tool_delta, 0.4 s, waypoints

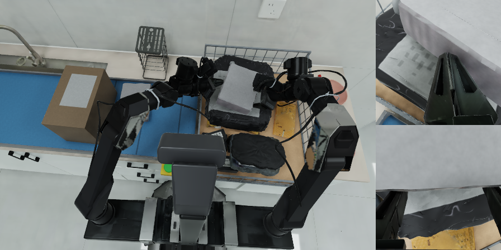R 253 702 434, -45 79 41, 38 -24 89, 72. L 118 687 482, 85 37 37, 40 0 -92, 0. Camera 936, 0 91 41, 100 0 0

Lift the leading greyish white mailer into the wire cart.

R480509520500507497501 L479529548493501501500
